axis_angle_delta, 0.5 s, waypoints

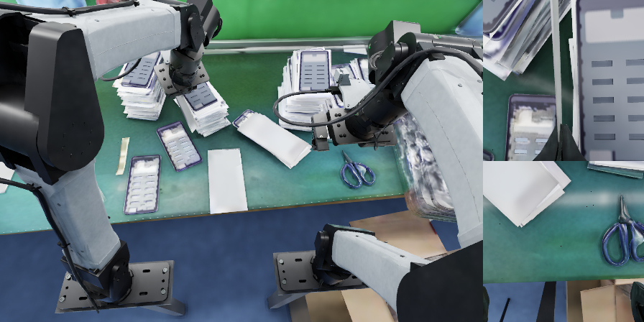R 209 -242 164, 29 1 -96, 5 -100 0, 98. L 412 94 137, 44 24 -86, 47 -88 -1, 0. Camera -91 -5 562, 55 -8 -83, -8 -100 4

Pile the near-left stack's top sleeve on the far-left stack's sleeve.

right position: 0.0 0.0 0.0; rotation: 0.74 0.59 0.32 0.1; gripper: 9.8
left position: -0.4 4.5 9.4; rotation: 0.54 -0.82 -0.18 2.0; gripper: 0.0
